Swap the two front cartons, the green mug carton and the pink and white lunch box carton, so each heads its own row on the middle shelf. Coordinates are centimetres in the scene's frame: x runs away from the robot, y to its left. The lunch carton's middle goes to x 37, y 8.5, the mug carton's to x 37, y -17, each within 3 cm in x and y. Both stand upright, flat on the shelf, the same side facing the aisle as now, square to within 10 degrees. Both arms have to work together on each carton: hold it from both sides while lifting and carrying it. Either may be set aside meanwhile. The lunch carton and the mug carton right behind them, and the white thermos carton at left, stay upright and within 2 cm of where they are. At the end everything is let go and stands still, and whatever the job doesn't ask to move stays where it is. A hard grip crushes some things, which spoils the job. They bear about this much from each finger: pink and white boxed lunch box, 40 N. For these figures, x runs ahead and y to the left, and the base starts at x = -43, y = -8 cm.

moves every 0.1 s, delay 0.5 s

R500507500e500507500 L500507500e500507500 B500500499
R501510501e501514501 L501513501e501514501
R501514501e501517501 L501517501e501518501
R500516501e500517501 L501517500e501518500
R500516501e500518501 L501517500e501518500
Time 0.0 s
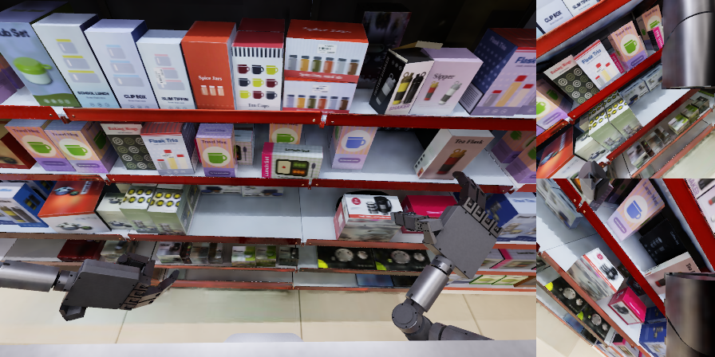C549 R611650355486571569401494486162e612623253 L399676328472534590596503529168e387627245 E500548

R500515501e500518501 L500518500e500518500
R501515501e501517501 L500518500e500518500
R500515501e500517501 L500518500e500517500
R500515501e500518501 L501517501e500518501
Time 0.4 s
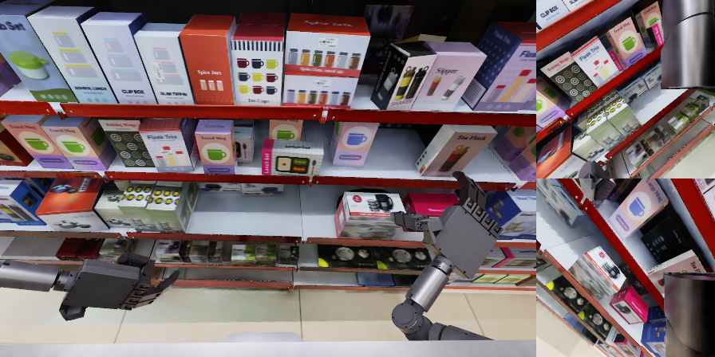C549 R612654348488571569401494488162e611626247 L399680326473534590596503527168e386630243 E500548

R500516501e500518501 L501517500e501518501
R501516501e500518501 L500518500e501518500
R501515501e500517501 L500518500e500517500
R500515501e500517501 L501517500e500518500
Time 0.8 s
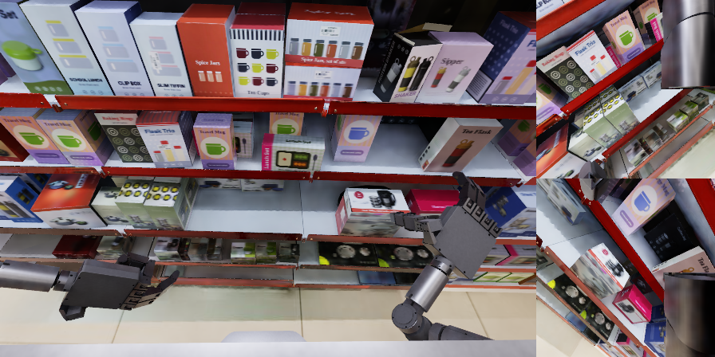C548 R608649351486571569401494486162e609620250 L396675325472534590596503529168e384625242 E500548

R500515501e500518501 L501517501e500518500
R500515501e501518501 L500517501e500518501
R500515501e500517501 L500517500e501518500
R501516501e500517501 L500518500e501518500
